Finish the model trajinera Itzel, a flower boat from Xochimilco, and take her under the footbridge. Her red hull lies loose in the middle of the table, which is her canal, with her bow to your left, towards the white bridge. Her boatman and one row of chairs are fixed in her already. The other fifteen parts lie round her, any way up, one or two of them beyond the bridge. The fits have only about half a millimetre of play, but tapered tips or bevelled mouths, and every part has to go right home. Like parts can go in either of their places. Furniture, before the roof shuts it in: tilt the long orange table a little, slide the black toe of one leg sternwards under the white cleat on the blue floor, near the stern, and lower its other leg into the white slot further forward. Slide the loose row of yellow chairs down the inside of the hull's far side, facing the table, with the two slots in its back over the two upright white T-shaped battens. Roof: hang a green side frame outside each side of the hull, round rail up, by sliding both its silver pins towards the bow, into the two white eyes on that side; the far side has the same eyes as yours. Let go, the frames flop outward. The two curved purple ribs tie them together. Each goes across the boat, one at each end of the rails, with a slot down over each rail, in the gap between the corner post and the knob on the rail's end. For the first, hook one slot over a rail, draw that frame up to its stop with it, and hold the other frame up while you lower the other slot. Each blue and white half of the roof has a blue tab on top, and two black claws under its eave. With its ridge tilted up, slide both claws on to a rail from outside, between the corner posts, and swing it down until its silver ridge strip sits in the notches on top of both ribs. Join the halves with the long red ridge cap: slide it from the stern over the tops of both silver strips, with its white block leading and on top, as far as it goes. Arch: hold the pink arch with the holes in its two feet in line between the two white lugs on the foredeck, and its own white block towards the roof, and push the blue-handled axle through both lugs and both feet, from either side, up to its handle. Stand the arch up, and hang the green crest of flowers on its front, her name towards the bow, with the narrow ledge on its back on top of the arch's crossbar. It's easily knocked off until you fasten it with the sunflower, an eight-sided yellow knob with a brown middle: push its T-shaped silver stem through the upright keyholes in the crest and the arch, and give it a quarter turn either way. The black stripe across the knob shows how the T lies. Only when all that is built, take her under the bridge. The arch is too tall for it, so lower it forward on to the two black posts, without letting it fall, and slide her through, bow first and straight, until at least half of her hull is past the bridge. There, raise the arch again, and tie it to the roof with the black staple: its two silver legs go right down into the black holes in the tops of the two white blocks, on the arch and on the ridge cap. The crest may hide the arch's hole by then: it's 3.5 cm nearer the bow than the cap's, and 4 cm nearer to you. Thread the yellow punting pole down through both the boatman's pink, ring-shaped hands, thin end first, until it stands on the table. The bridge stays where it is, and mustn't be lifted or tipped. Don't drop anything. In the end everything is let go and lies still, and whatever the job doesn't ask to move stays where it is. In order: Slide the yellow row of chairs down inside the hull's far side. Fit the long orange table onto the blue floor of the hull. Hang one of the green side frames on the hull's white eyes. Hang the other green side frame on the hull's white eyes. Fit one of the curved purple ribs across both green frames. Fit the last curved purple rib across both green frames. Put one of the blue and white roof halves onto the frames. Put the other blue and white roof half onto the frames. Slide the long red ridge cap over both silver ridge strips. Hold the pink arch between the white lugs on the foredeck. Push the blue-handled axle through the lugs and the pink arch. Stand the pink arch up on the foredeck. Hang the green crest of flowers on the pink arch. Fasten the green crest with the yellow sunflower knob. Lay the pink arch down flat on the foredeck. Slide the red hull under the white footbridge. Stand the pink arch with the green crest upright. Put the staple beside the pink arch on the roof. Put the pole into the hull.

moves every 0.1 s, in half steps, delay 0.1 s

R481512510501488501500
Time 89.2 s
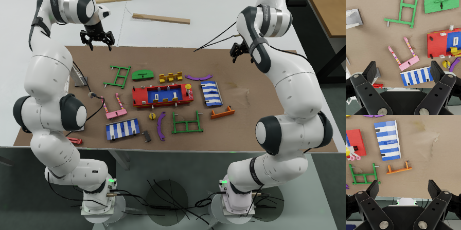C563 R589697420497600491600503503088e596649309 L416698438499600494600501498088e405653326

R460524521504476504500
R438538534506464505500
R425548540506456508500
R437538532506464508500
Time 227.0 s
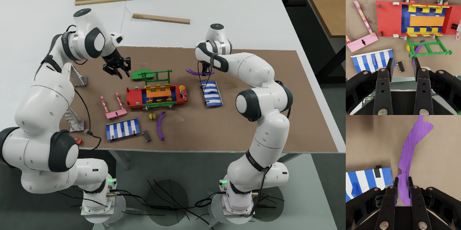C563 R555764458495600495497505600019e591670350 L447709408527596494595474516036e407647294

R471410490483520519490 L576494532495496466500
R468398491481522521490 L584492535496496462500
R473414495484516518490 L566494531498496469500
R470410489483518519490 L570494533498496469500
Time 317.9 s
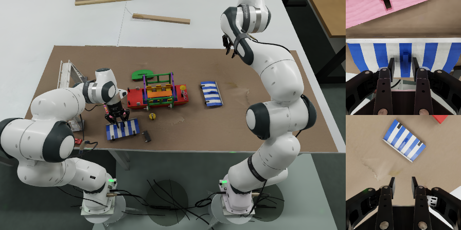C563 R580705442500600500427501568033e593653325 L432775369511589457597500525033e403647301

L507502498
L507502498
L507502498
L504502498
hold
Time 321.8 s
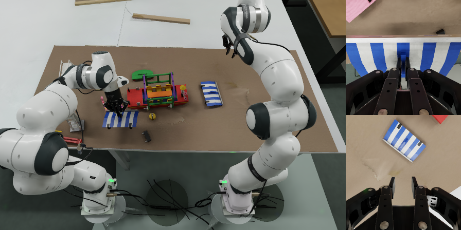C563 R580705442500600500427501568033e593653325 L435750372510590458599487496009e401647292

L512424516513558477492
L512426516511558475492
L513428519511558475492
L513432522511558475492
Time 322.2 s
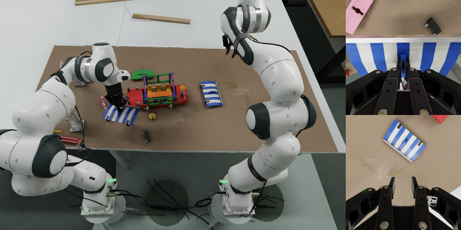C563 R580705442500600500427501568033e593653325 L438738375508592461591478466009e400647291

L514438526511558475492
L517444529510558477492
L519450533509558478492
L524456537509558478492
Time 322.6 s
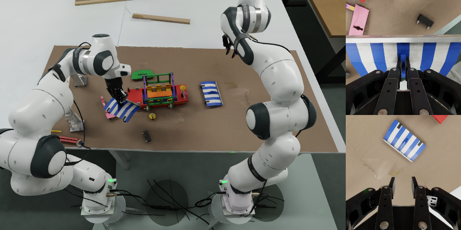C563 R580705442500600500427501568033e593653325 L440729379508593464576471442009e400647292

L525462544507560480492
L527466545507560480492
L529470549507560480492
L529472552506560481492
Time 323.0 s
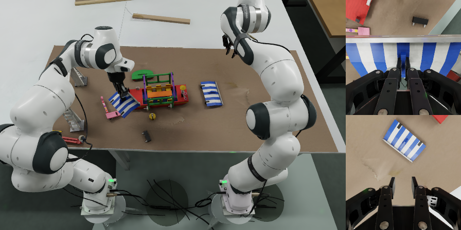C563 R580705442500600500427501568033e593653325 L444723384507594467555469423009e401647295

L530474553506560481492
L532478558506560481492
L533480559506560481492
L535482560506560481492
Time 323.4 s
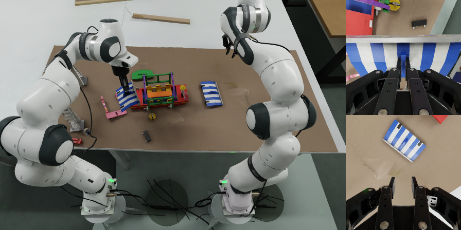C563 R580705442500600500427501568033e593653325 L449720391506595469529468410009e403647301

L536486562506560484492
L537488564506560484492
L540490567506560484492
L541492568506560484492
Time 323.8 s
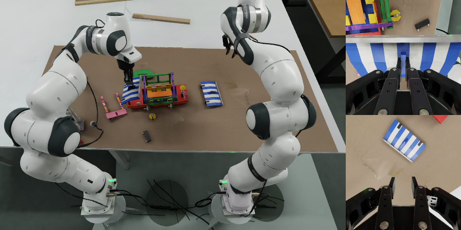C563 R580705442500600500427501568033e593653325 L454718399506595470500470404009e407648309

L540494570506560484492
L543496570506560484492
L543496570508560485492
L545496569506560487492
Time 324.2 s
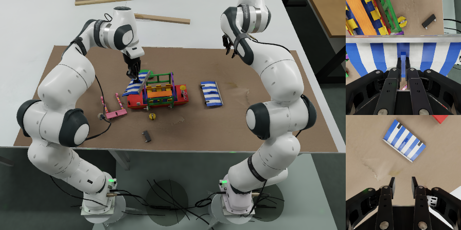C563 R580705442500600500427501568033e593653325 L460718408505596472472475407009e412651317

L547496568506560487492
L548498569506562487492
L548500569506562487492
L545500569506562487492
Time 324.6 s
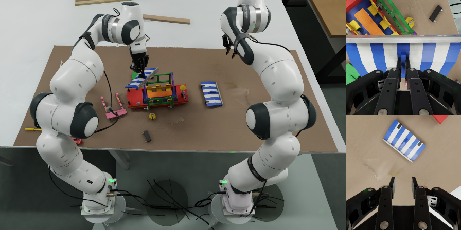C563 R580705442500600500427501568033e593653325 L466719417505596474446481418009e417654326

L544502571508560488492
L541502571508560488492
L540506570508560488492
L540508570508562488492
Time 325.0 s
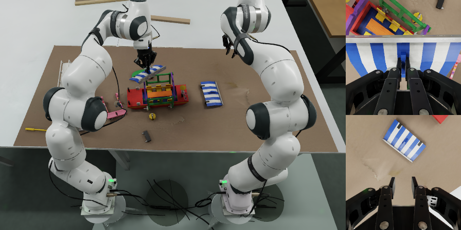C563 R580705442500600500427501568033e593653325 L473720426504597476425487436009e421660334

L538514566508560488492
L533516559506554490492
L529514549507546493492
L524514540505538494492
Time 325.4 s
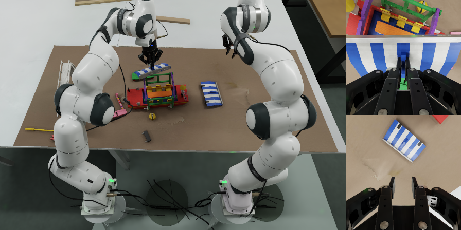C563 R580705442500600500427501568033e593653325 L478723434504597478410494457009e425666342

L518512532504532496492
L516510525505526497492
L511508521505524497492
L511506518505522497492
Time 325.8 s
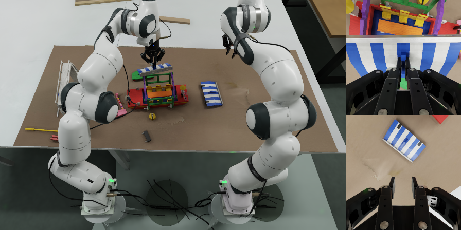C563 R580705442500600500427501568033e593653325 L480726438503598478405496469009e427670346

L513506519505522497492
L514508520505520497492
L513506519505518497492
L510502516505514497492
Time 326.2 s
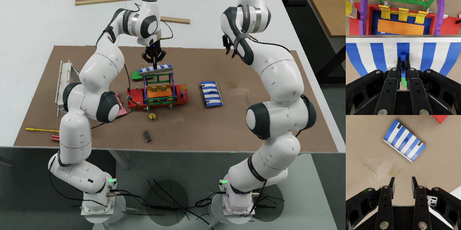C563 R580705442500600500427501568033e593653325 L481728439503598478403497476009e428671348

L508498512505510497492
L506494511506508500492
L506494511506508500492
L508494509506508500492
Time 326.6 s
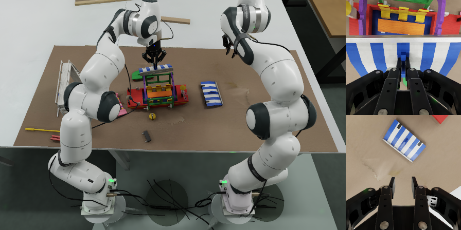C563 R580705442500600500427501568033e593653325 L481729440503598478403498478009e428672349

L506496508504506498492
L505500507
L503502505
hold
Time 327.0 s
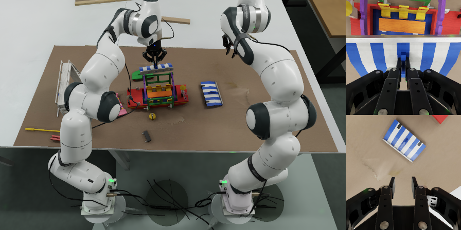C563 R580705442500600500427501568033e593653325 L482728441503598480402499480009e428672349

hold
hold
L506516502501506499492
L509530505501512499492
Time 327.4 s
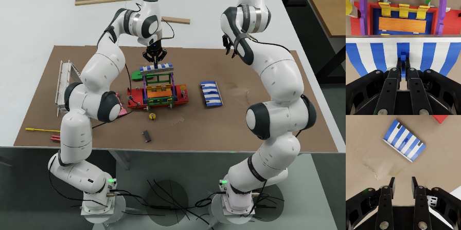C563 R580705442500600500427501568033e593653325 L482728441503598480402499481009e428673349

L509538505501514499492
L506542500500510500492
L502538494500506500492
L498530490
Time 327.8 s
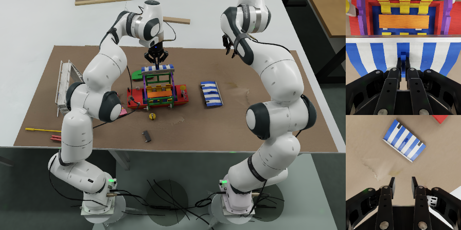C563 R580705442500600500427501568033e593653325 L484733443503598481401500487009e429674350

L495518488
L493516486
L493514483
L493516483
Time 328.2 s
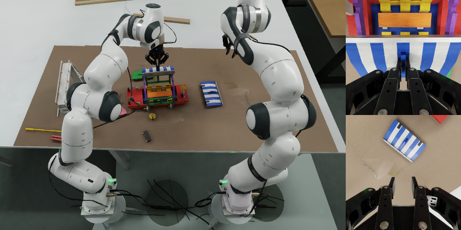C563 R580705442500600500427501568033e593653325 L484737444503598481401500488009e429674350

L493518481500502500492
L492512482
L490504481
L489498479
